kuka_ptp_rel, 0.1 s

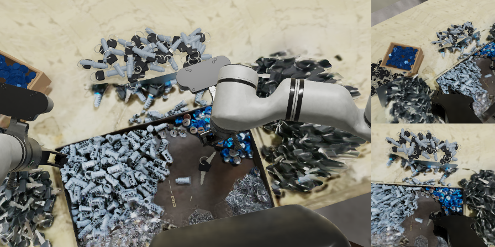R joints 60 108 -136 -73 -123 -82 239, 291 -68 51, 0 0 -100, 15 -99 0, 15. L joints -22 -102 88 98 142 104 -172, 319 264 108, 13 -7 -99, -48 -88 0, 24. Camera 118 43 1016, 22 -5 -97, -22 -98 0

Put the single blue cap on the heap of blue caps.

R: PTP_REL {A1 -0.89, A2 -0.44, A3 0.58, A4 -0.23, A5 -0.34, A6 -0.19, A7 2.54}
R: GRIP(0.4)
L: GRIP(23.4)
